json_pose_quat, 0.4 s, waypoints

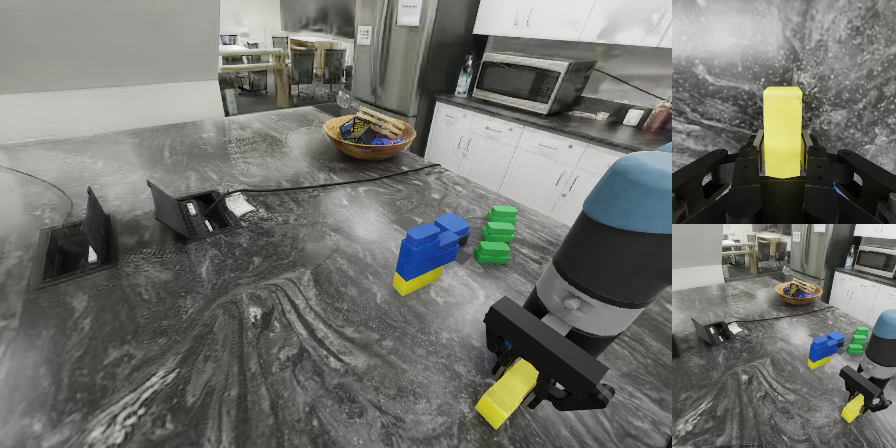R 327 203 44, 0 0 -100, 92 -40 0, 29. Camera 431 499 424, 43 -70 -58, -84 -54 4
{"arm": {"position": [0.327, 0.203, 0.044], "rotation": [0.002, -0.837, -0.547, 0.001], "gripper": 0.029}}

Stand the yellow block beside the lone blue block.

{"arm": {"position": [0.326, 0.203, 0.041], "rotation": [0.002, -0.838, -0.546, 0.001], "gripper": 0.000}}
